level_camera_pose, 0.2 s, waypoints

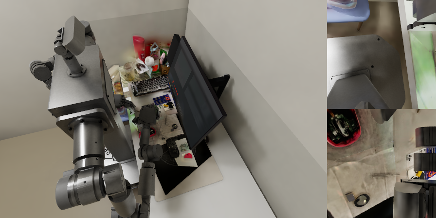R -86 882 541, 14 97 22, -50 26 -82, 35, tips -60 -68 136, -67 -110 133, -42 -127 131, -6 -90 64. L -294 936 612, -1 97 -26, 83 15 54, 99, tips -59 60 142, -81 169 130, -62 199 127, -11 105 32. Camera 973, 0 82 57, 100 0 0
R478720385514597522450526418035t500500500i500500500m500500500r500500500 L427734403499597474583515554099t500500500i500500500m500500500r500500500

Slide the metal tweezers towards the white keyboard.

R478720385514597522450526417037i500501500 L430734404500597474583515554099t500501500
